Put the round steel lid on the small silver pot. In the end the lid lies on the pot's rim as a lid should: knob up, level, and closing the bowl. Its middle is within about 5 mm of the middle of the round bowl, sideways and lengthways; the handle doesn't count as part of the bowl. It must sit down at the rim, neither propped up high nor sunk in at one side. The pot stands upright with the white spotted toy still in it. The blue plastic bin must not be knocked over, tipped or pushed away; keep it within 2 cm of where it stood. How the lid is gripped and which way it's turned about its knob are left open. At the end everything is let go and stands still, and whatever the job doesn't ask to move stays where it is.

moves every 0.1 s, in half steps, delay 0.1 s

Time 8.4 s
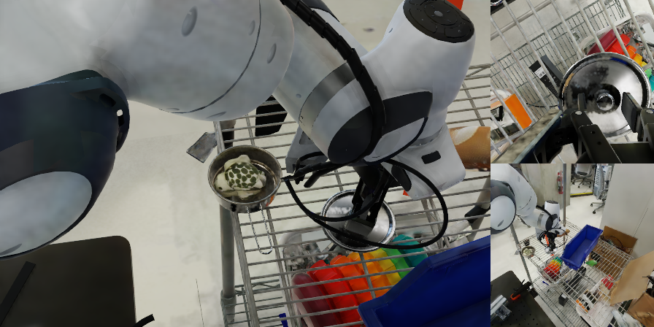C553 R542706380492600503533500595040e465577320

hold
hold
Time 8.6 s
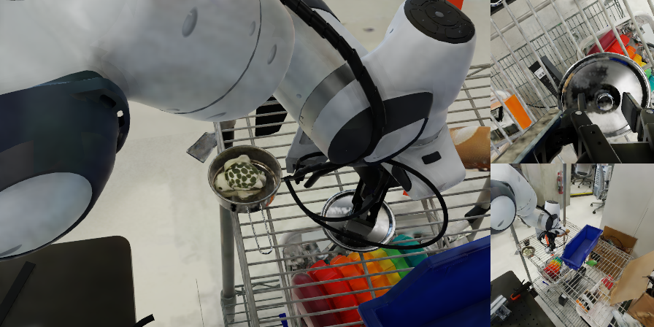C553 R541706380491600503533500595040e465577320

hold
hold
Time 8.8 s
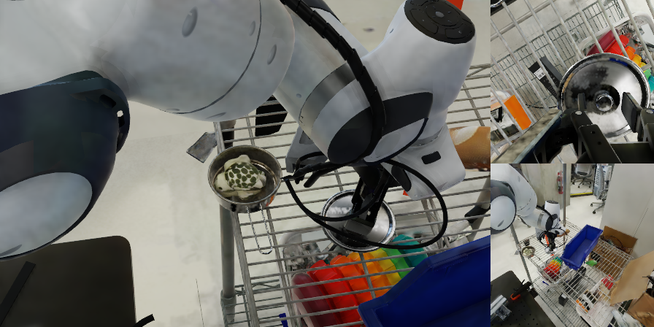C553 R541706381491600503533500594040e465577320

hold
R499500498500500500460
R499500498500500500460
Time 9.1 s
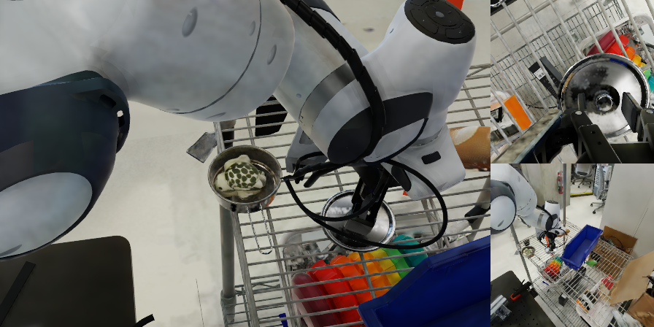C553 R541706381491600503533500594039e465577320

R499500498500500500464
R499500498500500500474
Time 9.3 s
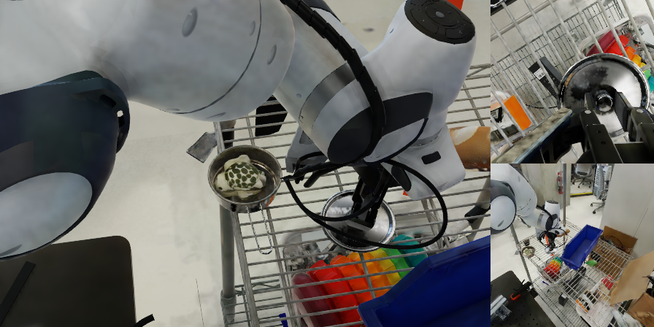C553 R541706381491600503533500594022e465577320

R499500498500500500484
R499500498500500500484
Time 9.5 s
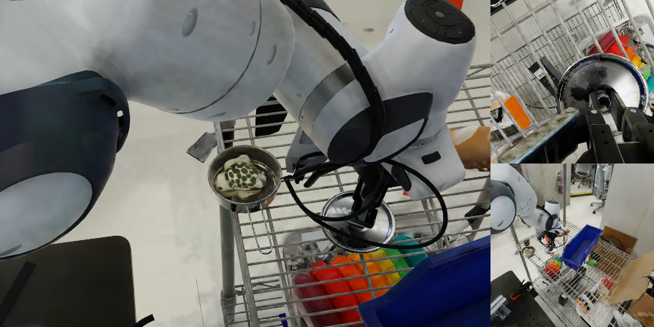C553 R541706381491600503533500594017e465577320

R499500498500500500484
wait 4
R499488498500496500490
R499476498500492500490
R497450500500484500490
